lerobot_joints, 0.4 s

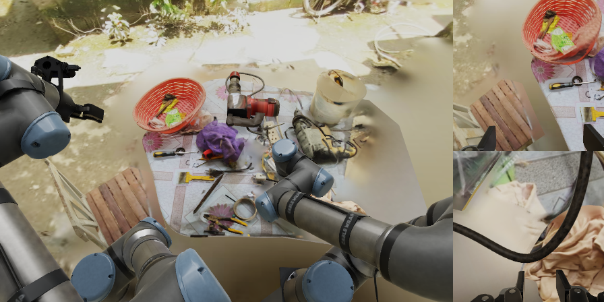R joints -52 -83 -141 -61 79 54, 319 -295 47, -8 -31 -95, -25 -92 32, 35. L joints -45 -54 -111 -86 71 41, 370 366 417, 45 -1 -89, 1 -100 1, 87. Camera -105 -34 973, 57 0 -82, 3 -100 1
{"right_j1.pos": -52.4, "right_j2.pos": -82.8, "right_j3.pos": -141.1, "right_j4.pos": -60.9, "right_j5.pos": 78.8, "right_j6.pos": 53.9, "right_grip.pos": 40, "left_j1.pos": -44.7, "left_j2.pos": -53.5, "left_j3.pos": -110.9, "left_j4.pos": -86.5, "left_j5.pos": 71.1, "left_j6.pos": 41.2, "left_grip.pos": 99}

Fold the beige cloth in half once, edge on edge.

{"right_j1.pos": -52.2, "right_j2.pos": -83.9, "right_j3.pos": -141.5, "right_j4.pos": -59.7, "right_j5.pos": 78.8, "right_j6.pos": 54.1, "right_grip.pos": 40, "left_j1.pos": -44.7, "left_j2.pos": -53.5, "left_j3.pos": -110.9, "left_j4.pos": -86.5, "left_j5.pos": 71.1, "left_j6.pos": 41.2, "left_grip.pos": 100}
